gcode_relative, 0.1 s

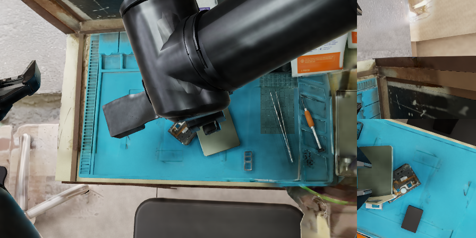R 281 -87 54, -1 2 -100, 94 34 -1, 31. L 359 234 150, 81 -9 -57, -11 -99 -1, 107. Camera 145 -197 726, 18 23 -96, 3 -97 -23

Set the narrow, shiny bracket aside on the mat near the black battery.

T1 G91 G1 X3.0 Y2.3 Z-0.4 A0.0 B0.3 C0.7 S29.9
